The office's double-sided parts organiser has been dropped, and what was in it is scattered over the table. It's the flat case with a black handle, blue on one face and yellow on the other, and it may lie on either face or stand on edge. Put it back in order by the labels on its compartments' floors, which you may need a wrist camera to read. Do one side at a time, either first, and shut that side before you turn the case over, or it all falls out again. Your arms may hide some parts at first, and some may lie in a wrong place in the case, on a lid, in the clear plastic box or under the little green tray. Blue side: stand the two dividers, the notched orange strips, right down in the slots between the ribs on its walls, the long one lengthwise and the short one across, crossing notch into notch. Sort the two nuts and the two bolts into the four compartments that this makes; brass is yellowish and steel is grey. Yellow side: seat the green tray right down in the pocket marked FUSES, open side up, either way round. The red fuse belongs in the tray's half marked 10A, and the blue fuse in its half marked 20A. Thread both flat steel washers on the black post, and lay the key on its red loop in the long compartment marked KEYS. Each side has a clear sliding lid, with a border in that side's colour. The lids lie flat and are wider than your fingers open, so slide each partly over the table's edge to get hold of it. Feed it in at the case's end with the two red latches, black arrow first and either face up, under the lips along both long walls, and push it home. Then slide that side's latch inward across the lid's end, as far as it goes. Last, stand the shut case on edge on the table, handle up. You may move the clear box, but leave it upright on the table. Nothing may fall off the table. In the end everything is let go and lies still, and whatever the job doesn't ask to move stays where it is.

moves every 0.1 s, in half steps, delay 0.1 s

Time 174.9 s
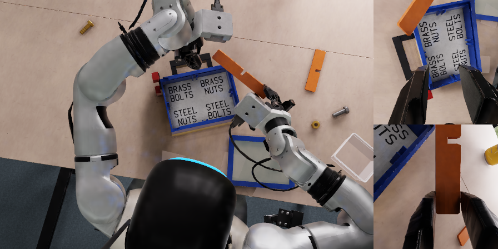C579 R541713304483554583556436553025e575674235 L506691311532592477501476403030e466653291

R456470501529466479490 L518490469492496486500e485494498
R456470499528466477490 L512492490496500495500e497484497
R458472498528466477490 L505498494
R458472498528466477490 L503504497
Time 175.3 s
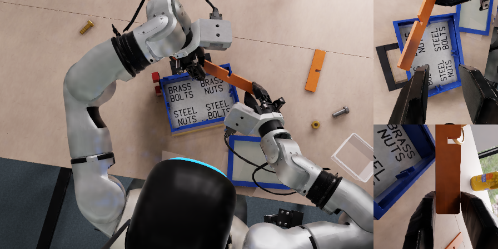C579 R534708304474543586537422551025e575673235 L508690306539588474502471404030e462653290

R456472499529466479490 L503500497
R468480499519476486490 L504498499
R472482498517478487490 L503498497
R474484497517480487490
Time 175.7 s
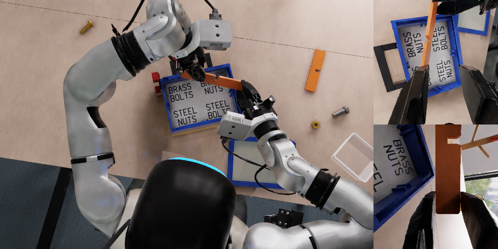C579 R529705304464536586520413544025e575672236 L508690306539588473502470405030e462653290

R475482499519480486490
R481488499514486490490 Le497486497
R483488499510486493490 Le497486497
R481488499510486493490
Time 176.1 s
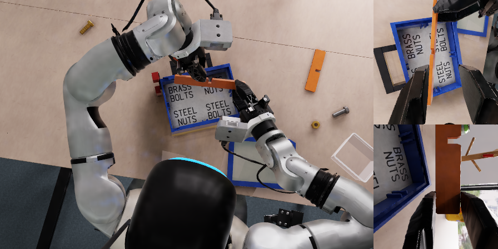C579 R526703304458532585510408539025e575672237 L509690306540587473501470405030e462652290

R479486498512484490490 L497504503
R481486499514486490490 L497500503
R480488498512486492490
R485492498509490495490
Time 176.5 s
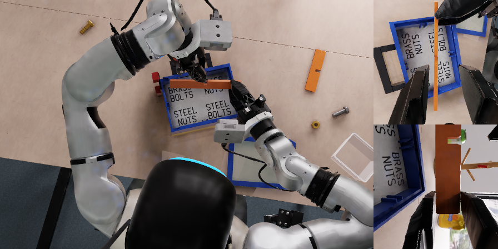C579 R523701304454529584502406534025e575671237 L509690306540587472501469405030e462651290

R489494499506494498490
R492494500
R492494502
R494494502
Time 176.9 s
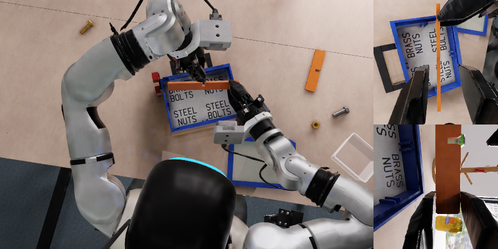C579 R523701304452529583500405533025e575671237 L509690306540588472502469405030e462651290

R494494502
R496494499
R496496501
R498496501
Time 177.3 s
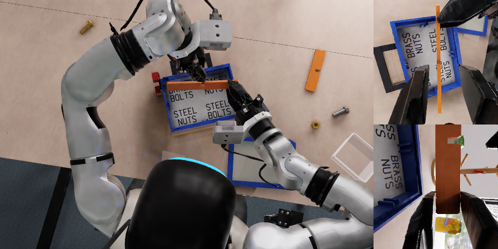C579 R522701304451528583500405532025e575671238 L509690306540588473502469405030e462651290

hold
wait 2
L510518499500498500496
L518534497
L517530495
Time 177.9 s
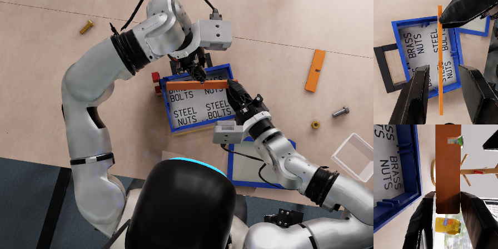C579 R522701304451528583500405531025e575671238 L509692306540588473502470405028e462652290

L518524490
L516522491
L516526491498500501500
L512518492
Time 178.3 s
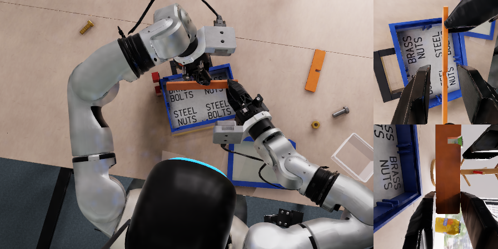C579 R522701304451527583500405531025e575671238 L511697306540588474503470405027e464655291

L510514493
L510514493
L510516493
L512516490
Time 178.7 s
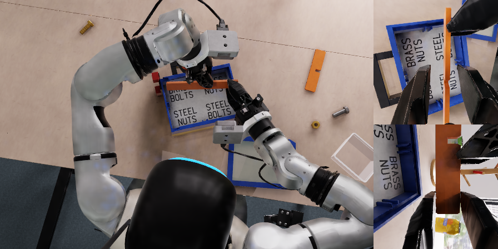C579 R522701304451527583500405531025e575671238 L513699305539588474504470405027e465657291

L510514491
L508510491
L506504494
L505502494
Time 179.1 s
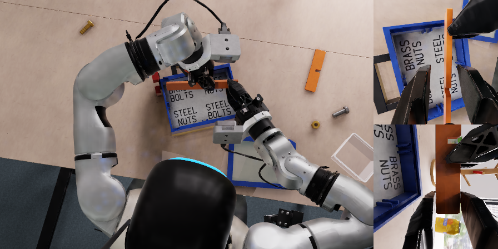C579 R522701304451527583500405531025e575671238 L514701304539588474504470405027e465658291

L503502495
L503502497
L503502497
hold
hold
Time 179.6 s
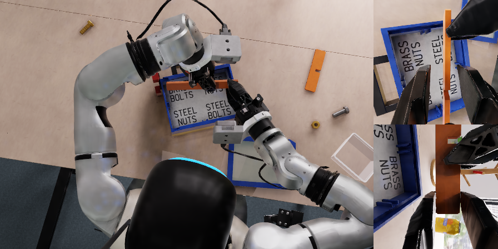C579 R522701304451527583500405531025e575671238 L514702304539588473503470405027e465659292

hold
hold
L500500500498500501473
L499500498498500501473
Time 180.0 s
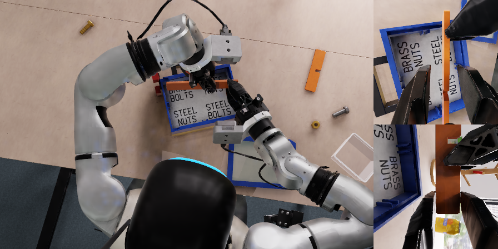C579 R522701304451527583500405531025e575671238 L514702304540588473503469405021e465659292

L500500500500500500486
hold
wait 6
R500502500500500500514
R500502500500500500514
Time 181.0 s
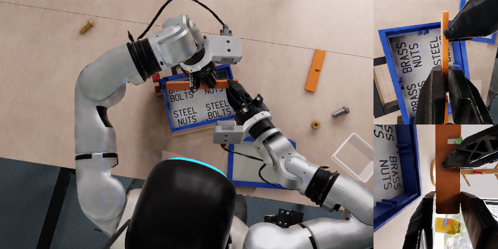C579 R522700304451527583500405531025e575671238 L515702303540588472503469405005e466659292

R500502500500500500512
hold
hold
hold
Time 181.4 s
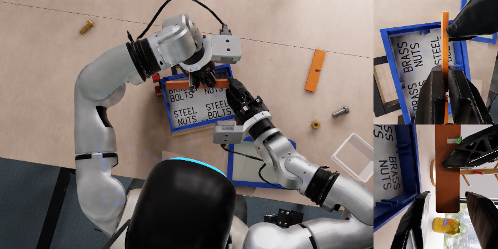C579 R522700304451527583500405531037e575671237 L514702304540588473503469405005e465659292

hold
R511494480
R523488460
R528484441
R523482439
R508488458
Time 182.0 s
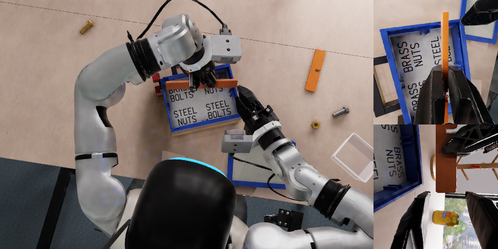C579 R527698298453527584499405531037e577667231 L514702304540588473503469405005e465659292

R497496478
R508510498492492488500 L474494497502504493496
R531522507487490472500 L449490497506508484496
R548528515484488461500 L433486493508512477496
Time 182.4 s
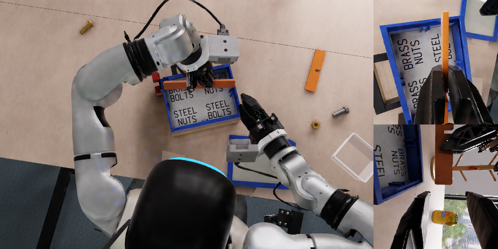C579 R529697295451530582495405532037e577663227 L511702304541587473503470405005e462659291

R553530517483488459500 L440482487509516474496
R555530517483488459500 L457486475515506473496
R557530516483488459500 L470492463520494471496
R557528516485488458500 L495498456523482472496
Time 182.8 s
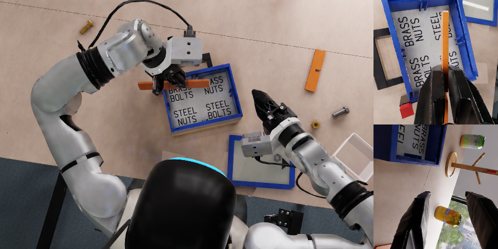C579 R537702297453548574471412538037e577660227 L499701303551583478498475403005e445661286

R555526517486488460500 L513498454524476476496
R555526517486488460500 L540508473522478491496
R558528518483490459500 L550516491519478507496
R560528517483490459500 L557526514513482521496
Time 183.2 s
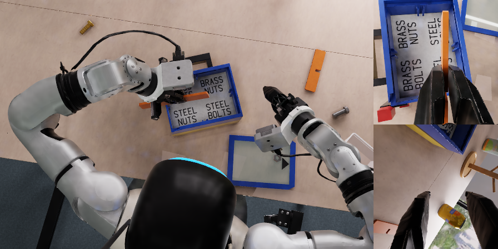C579 R545706300459564566448425540037e577660231 L501703297560580496509489401005e438664282

R562528517483490459500 L549532525505484532496e594518549
R562526517485490458500 L544540535503484537496
R562526517485490458500 L540544536501482539496
R563524516485490458500 L519530528502486527496
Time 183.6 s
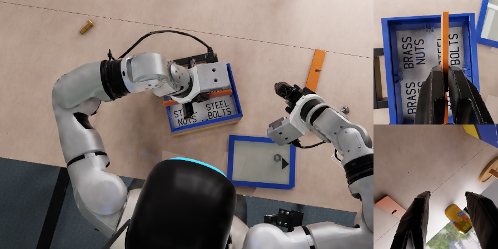C579 R553711303471577557428443540037e575660237 L513708300547588505516497401005e454667290

R565524516485492458500 L500516515500490513496
R565524516485492458500 L490506507499496504496
R566522518485492458500 Le496486499
R562520517486492460500 Le496484499
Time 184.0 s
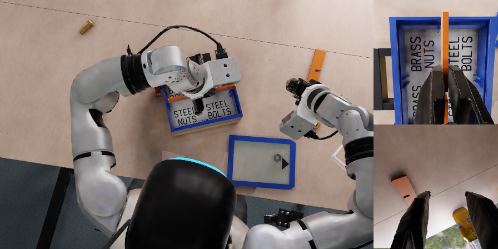C579 R562715306486586548414465537037e573660244 L514711303539592508521499402005e461667291

R556516512487494464500
R549512510491496471500 L501500496
R535504506494498481500
R531502505497498484500
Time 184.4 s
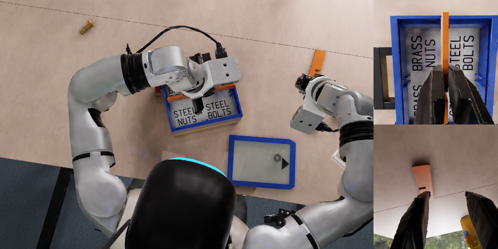C579 R569719309500591542407485534037e570661250 L514711303538592508522499402005e460665291

R527500506498498486500
R526502509498498486500
R526500509498500486500
R525500507498500486500
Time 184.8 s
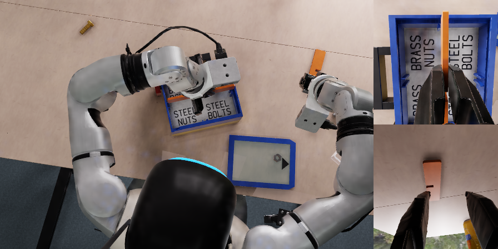C579 R572720309506592540405492531037e568661252 L514711303539592507521499402005e460665291

R525500507497498484500
R521498506497500489500
R518496505500502492500
R513494502
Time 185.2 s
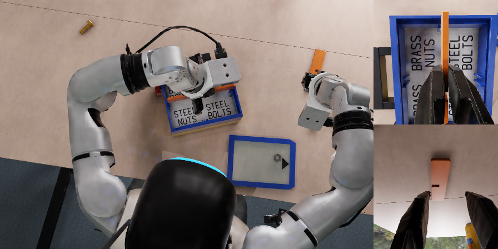C579 R574721310511592538405499530037e566662254 L514711303539592507521499402005e460665291

R511492503
R511492503
R511492503
R509494502
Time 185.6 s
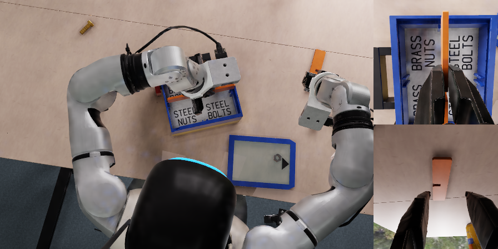C579 R575721310511592538405500530037e566662254 L514711303539592507521499402005e460665291

R504496501
R502498501
hold
hold
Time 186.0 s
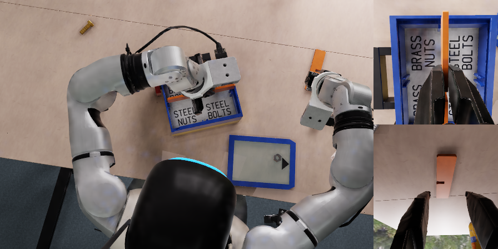C579 R576720311513592538405500531037e566661254 L514711303539592507521499402005e460665291

hold
L499504498499498498496
L499508498
L499508498
L500504500
L500510500
